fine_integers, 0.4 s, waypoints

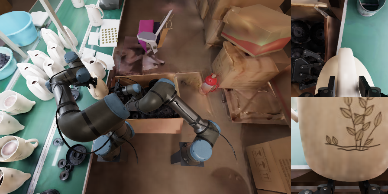R 481 406 -4, 0 94 -35, 100 0 0, 40. L 423 463 196, -5 -5 -100, -17 98 -5, 39. Camera -120 22 1088, 47 3 -88, 5 -100 -1
48064,40585,-449,-14700,-14624,-10180,4015,42311,46254,19624,2572,-30736,777,3914

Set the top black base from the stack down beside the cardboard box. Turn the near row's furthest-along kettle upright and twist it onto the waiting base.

48060,40583,-470,-14693,-14622,-10186,3979,42266,46260,19507,2564,-30725,785,4496
